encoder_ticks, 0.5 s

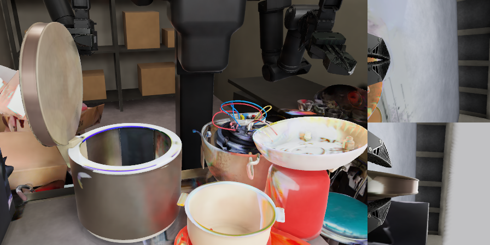R joints -53 -117 113 -136 -40 -57 -49, 349 -422 445, 99 -9 10, -10 -99 3, 53. L joints 2 10 13 -157 25 79 2, 483 225 377, 94 -14 -30, -15 -99 0, 0. Camera 1135 -258 546, -91 14 -38, 15 99 0
1447,717,3335,498,1592,1402,1492,53,2066,2162,2196,256,2330,2943,2068,0

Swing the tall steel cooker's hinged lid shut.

1445,770,3285,427,1773,1640,1317,54,2100,2279,2149,290,2397,2826,2121,0
